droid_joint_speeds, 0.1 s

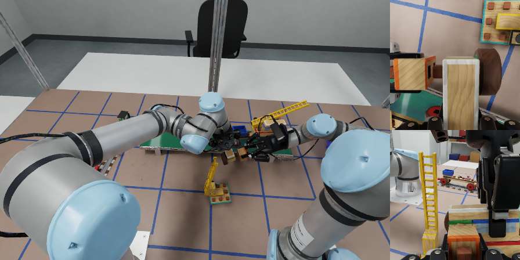R joints 74 -83 116 -66 -35 203, 398 -120 213, -22 93 -31, 96 25 7, 32. L joints -117 -97 -108 -47 79 136, 431 -58 205, 17 -29 -94, -22 92 -32, 32. Camera -110 57 897, 67 3 -74, 6 -100 1

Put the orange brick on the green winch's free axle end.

[0.01, 0.00, 0.01, -0.02, 0.01, 0.01, 1.00, 0.00, 0.00, 0.00, 0.00, 0.00, 0.00, 1.00]
